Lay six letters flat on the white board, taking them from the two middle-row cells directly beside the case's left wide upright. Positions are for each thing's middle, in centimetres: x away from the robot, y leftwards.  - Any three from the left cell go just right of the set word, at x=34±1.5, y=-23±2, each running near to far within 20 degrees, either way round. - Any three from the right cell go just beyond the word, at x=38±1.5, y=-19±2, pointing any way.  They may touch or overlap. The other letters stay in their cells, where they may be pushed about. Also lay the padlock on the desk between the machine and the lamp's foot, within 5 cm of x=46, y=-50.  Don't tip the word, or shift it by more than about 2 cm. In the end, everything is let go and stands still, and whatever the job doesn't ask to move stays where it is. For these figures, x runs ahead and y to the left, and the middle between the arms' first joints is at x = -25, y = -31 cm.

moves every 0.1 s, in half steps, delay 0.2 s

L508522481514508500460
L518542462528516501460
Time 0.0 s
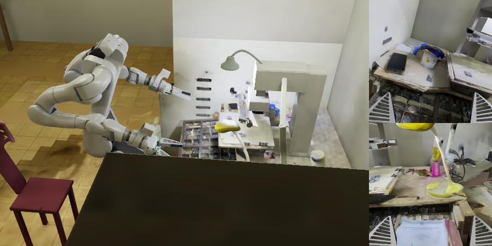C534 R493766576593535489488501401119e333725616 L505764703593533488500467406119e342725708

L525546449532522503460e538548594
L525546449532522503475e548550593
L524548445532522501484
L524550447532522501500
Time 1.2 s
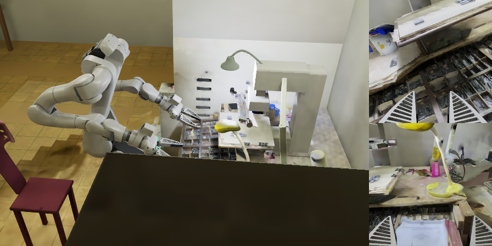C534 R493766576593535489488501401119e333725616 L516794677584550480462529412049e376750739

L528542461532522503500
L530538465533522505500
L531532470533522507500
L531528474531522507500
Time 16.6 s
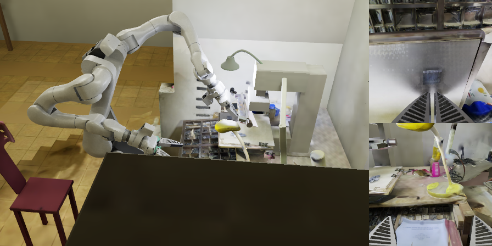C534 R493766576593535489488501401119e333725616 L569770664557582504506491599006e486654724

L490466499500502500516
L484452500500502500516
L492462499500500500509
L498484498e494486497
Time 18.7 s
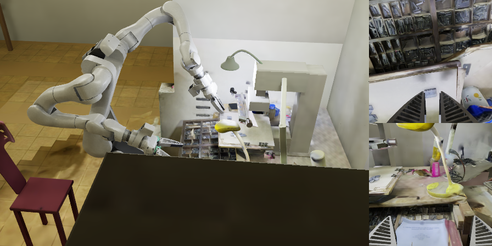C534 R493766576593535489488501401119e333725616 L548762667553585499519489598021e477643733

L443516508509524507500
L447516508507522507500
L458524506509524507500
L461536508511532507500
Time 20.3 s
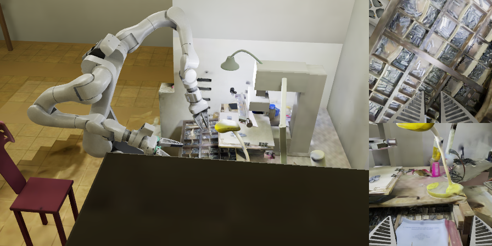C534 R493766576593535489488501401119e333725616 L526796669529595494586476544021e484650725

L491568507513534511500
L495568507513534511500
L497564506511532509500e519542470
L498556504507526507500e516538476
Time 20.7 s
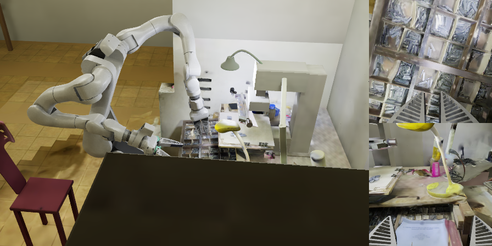C534 R493766576593535489488501401119e333725616 L525808669522597496596479519021e489656717

L496546504505520508500
L498526500502512504500
L500520498502510504500
L502524500502512504500
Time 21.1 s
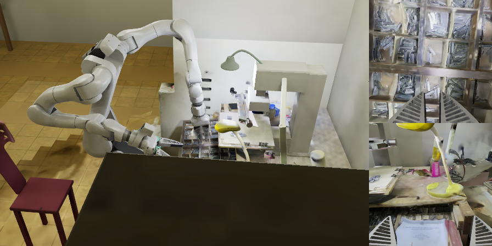C534 R493766576593535489488501401119e333725616 L525818670517599497599483501021e492662712

L502524500502510504500
L500520498502508502500
L502516500502508502500
L500516500502508502500
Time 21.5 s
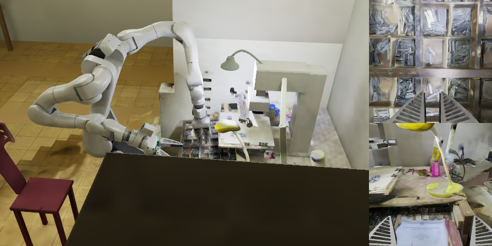C534 R493766576593535489488501401119e333725616 L525822670514599498599486494021e492664710

L502514500502506502500
L500516500500506502500
L502514500500506502500
L500508500
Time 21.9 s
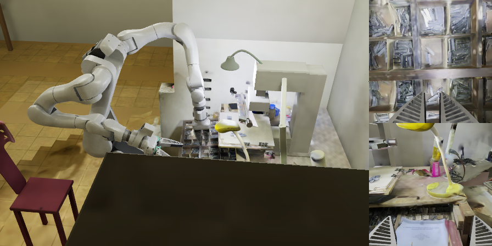C534 R493766576593535489488501401119e333725616 L525824670513599498599487489021e493666708

L502504500
hold
hold
hold
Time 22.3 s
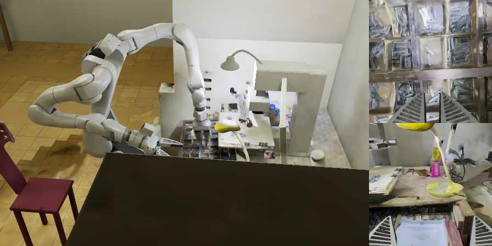C534 R493766576593535489488501401119e333725616 L525825670512599498598488487021e493667707

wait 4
L481502496498484502518
L463506494499470506518
L457508497499468508509
L466506500499472506500
L476504501498476504500
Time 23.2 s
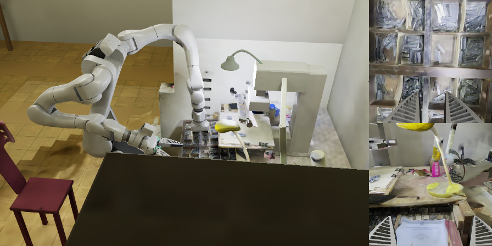C534 R493766576593535489488501401119e333725616 L521826668509600498600491500038e493668708

L486502502500486502500
L486502502500490502500
L486502500500488502500
L486502500500488504500
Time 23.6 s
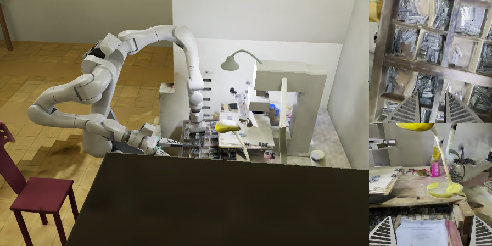C534 R493766576593535489488501401119e333725616 L517827668507600499599493514038e494670710

L486500500498490504500
L490500499498490502500
L488500497500488502500
L488500497500490502500
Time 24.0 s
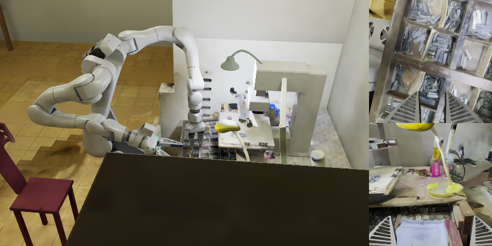C534 R493766576593535489488501401119e333725616 L514828668505600499597495522038e494671711

L494500501
hold
hold
hold
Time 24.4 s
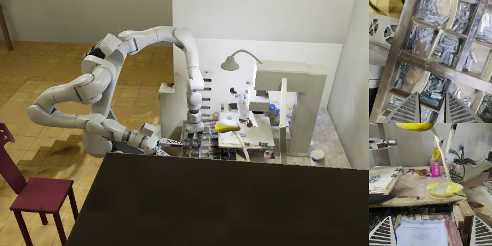C534 R493766576593535489488501401119e333725616 L513828668504600499596496527038e494672711

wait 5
L500500500498454500487
L500500500496408500487
L507504507496390500495
L509506505496388500500
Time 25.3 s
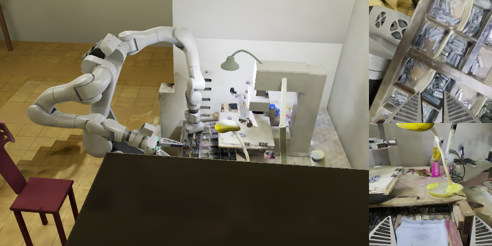C534 R493766576593535489488501401119e333725616 L512827667504600499588497547028e494673714

L511508505501424506500
L509510505503460512500e502530502
L510510503503472514500e505528489
L501516508504472516500
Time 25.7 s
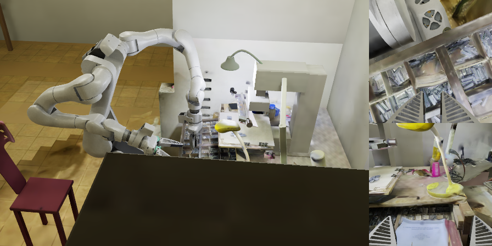C534 R493766576593535489488501401119e333725616 L513828669500600500542500591025e494679721

L505514506504474516500
L508510503504474516500
L506514503501484508500
L502516502
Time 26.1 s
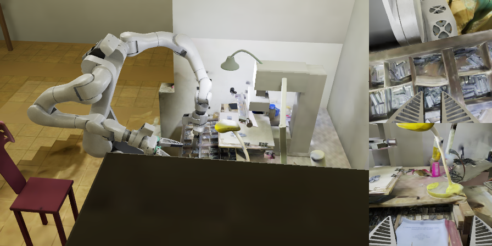C534 R493766576593535489488501401119e333725616 L513830670488599501523502597025e494684718

L500512500
L502512502
L502514502
L504510502
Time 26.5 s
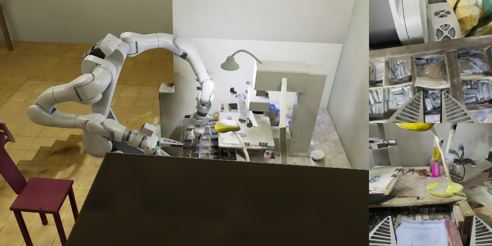C534 R493766576593535489488501401119e333725616 L513832670486599500518503598025e495686717

L504508502
L502508502
L502506502
L502506502
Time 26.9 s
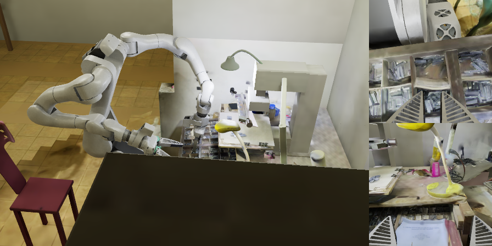C534 R493766576593535489488501401119e333725616 L513834670486599500518503598025e495687716

L502504502
L502504502
L502504502
L502504502
L502504502
L502504502
L502504502
L502504502
L502504502
L502504502
L502504502
L502504502
L502504502
L502502502
L500498502502500500500
L500498504
L500500504
L504502504
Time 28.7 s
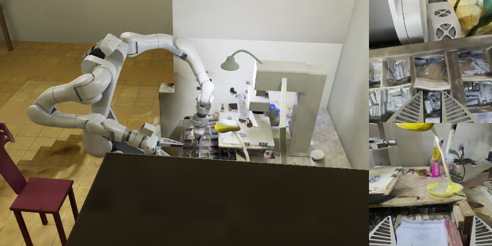C534 R493766576593535489488501401119e333725616 L512834670486599500518502598025e495688716

L504502504
L504504504
L502504504
L502506504
L502506504
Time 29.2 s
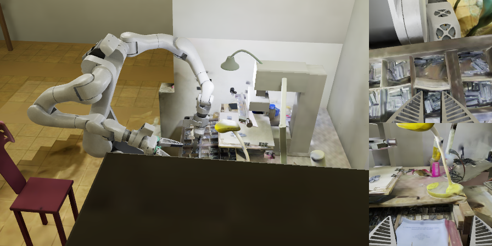C534 R493766576593535489488501401119e333725616 L513834670486599500518502598025e495688716

L502506504
L500506504
L500506504
L502506504
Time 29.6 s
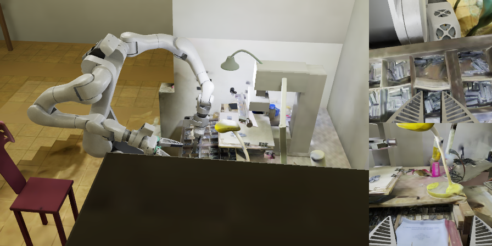C534 R493766576593535489488501401119e333725616 L513834670486599500518502598025e495687717

L502506504
L500506504
L500506504
L502506504
L502506504
L500506504
L500506504
L502506504
L502506504
L500500502
L500494502
L502494500501498488475
L506496499499496476475
L508496501498496482493
L506494501499498492500
L511500505
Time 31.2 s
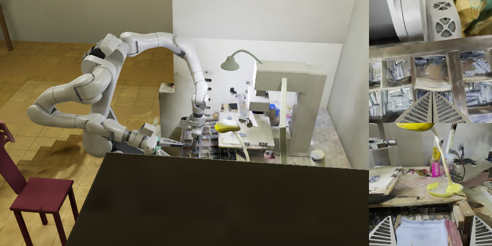C534 R493766576593535489488501401119e333725616 L512834669494600500517501599000e494686720

L508506503
L508508503
L506510503
L504508504
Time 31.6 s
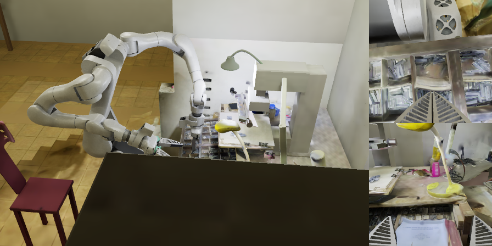C534 R493766576593535489488501401119e333725616 L512834669496600500517501599000e494685722

L502508502
L502508502
L504508502
L504508502
L504508502
L504508502
L504508502
L504508502
L504508502
L504508502
L504508502
L504508502
L504508502
L504508502
L504508502
L504508502
L502504502
L502500502
L502498502
L502498502
L504498502
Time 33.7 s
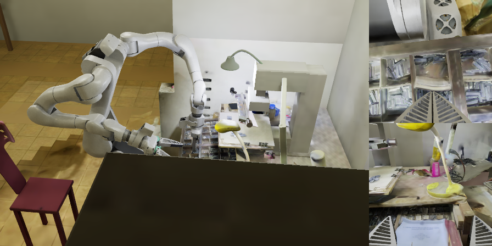C534 R493766576593535489488501401119e333725616 L512834670497600500517501599000e494686722

L508496503
L510496503
L510498503
L508500503
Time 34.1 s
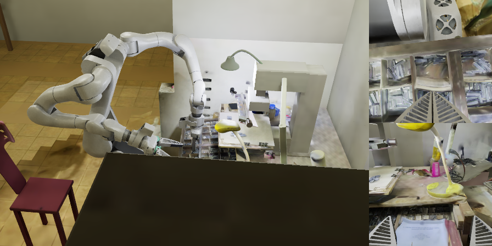C534 R493766576593535489488501401119e333725616 L512834670496600500517501599000e494686722

L506500501
L506502501
L506504501
L504504502
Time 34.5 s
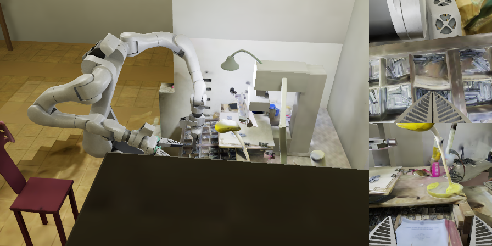C534 R493766576593535489488501401119e333725616 L513834670497600500517501599000e494685722

L502504502
L504504502
L504504502
L502504502
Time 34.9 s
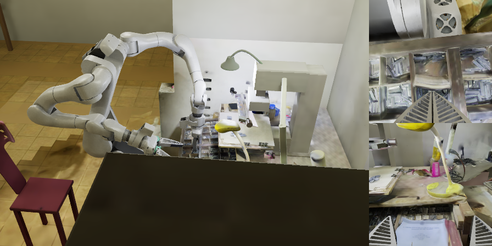C534 R493766576593535489488501401119e333725616 L513834670497600500516501599000e494686722

L502502502
L502502502
L502502502
L504502502
L504502502
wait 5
L498502500
L498502500
L498504500
L496504500
L496502500
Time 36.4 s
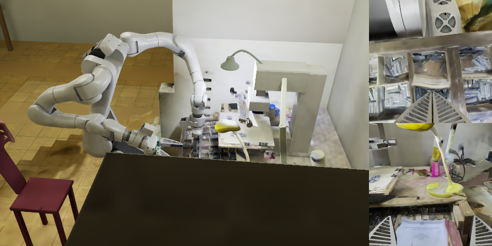C534 R493766576593535489488501401119e333725616 L514835670497600500517500599000e494686721

L498502500
L498502500
hold
hold
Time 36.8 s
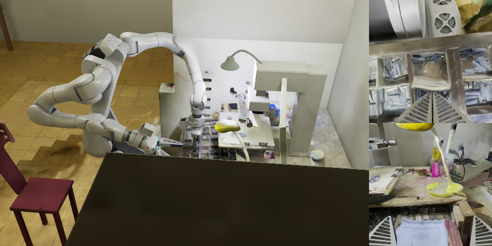C534 R493766576593535489488501401119e333725616 L513835670497600500517500599000e494686721

L500502500
hold
L500502500
hold
L500502500
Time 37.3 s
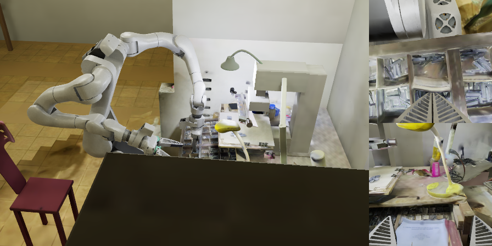C534 R493766576593535489488501401119e333725616 L513836670497600500517500599000e494687721

hold
hold
hold
hold
hold
L500502500
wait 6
L500502500
hold
hold
L500502500
hold
hold
hold
hold
L502498500499500492500
L502496500498500484500
L502494500498498482500
L502494500498498484500
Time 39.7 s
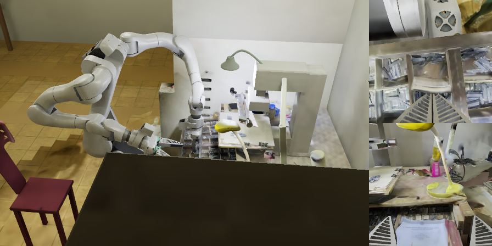C534 R493766576593535489488501401119e333725616 L513837670501600500517500598000e494687722

L502496500498500486500
L502496502499500488500
L500496502499498492500
hold
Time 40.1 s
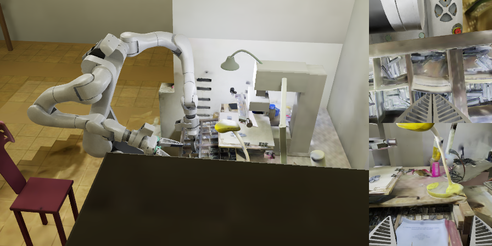C534 R493766576593535489488501401119e333725616 L513836670512599499517499599000e492687726

hold
L502500500
hold
hold
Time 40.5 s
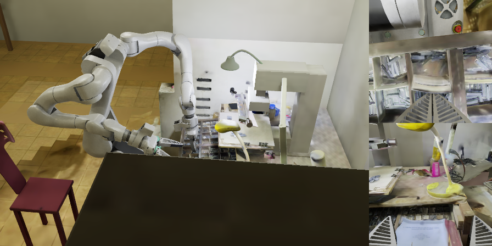C534 R493766576593535489488501401119e333725616 L513836670514599499516499599000e492687728

L500502500
hold
hold
hold
hold
hold
hold
hold
L500502500
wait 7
L504502502
L506500501
L506500501
L508500501
L510500501
L514500502
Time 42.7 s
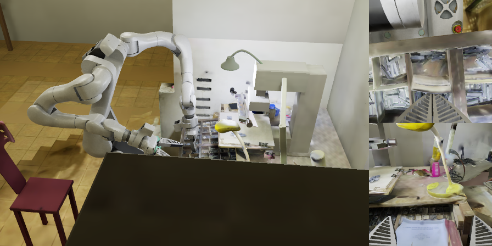C534 R493766576593535489488501401119e333725616 L513836670514599499517499599000e492688727

L514500502
L516500502
L514500502
L514500502
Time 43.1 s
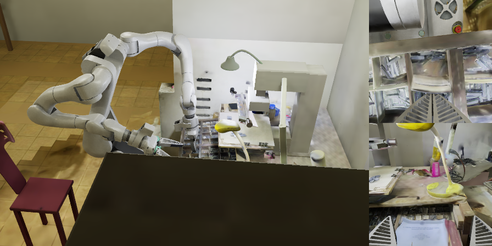C534 R493766576593535489488501401119e333725616 L513836670513599499517499599000e492687727

L514500502
L514500500
L514500502
L514500502
L514500500
L514500502
L514500502
L514500502
L514500500
L514500502
L514498502
L514500502
L514498502
L514498502
L515498504
L515498504
L515498504
L515498504
L515496504
L515498504
L513498505
L512498503
L512498503
L513498505
L513498505
L512498503
L512498503
L512498503
L513498505
L513498505
L512498503
L512498503
L513498505
L513498507
L513498509
L511498509
L511498511
L509498511
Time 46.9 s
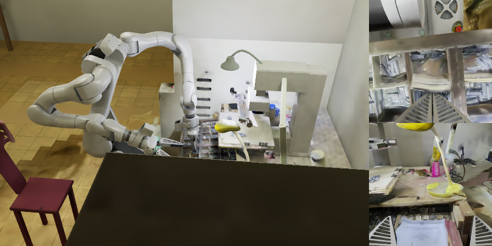C534 R493766576593535489488501401119e333725616 L514836670513599498517500599000e492687728

L507498509
L505498508
L505498506
L505498506
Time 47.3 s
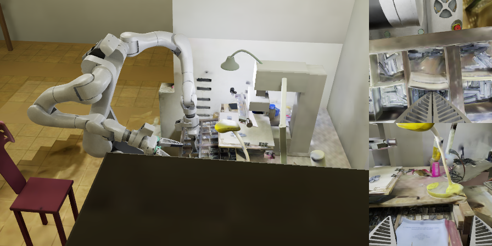C534 R493766576593535489488501401119e333725616 L514836671514599498516499599000e492687728

L505498506
L505498506
L505498506
L505498506
L505498506
L505498506
L505498506
L505500506
L505498506
L507498505
L509498507
L509498509
L511498509
L513498509
L513498509
L513498511
L515496510
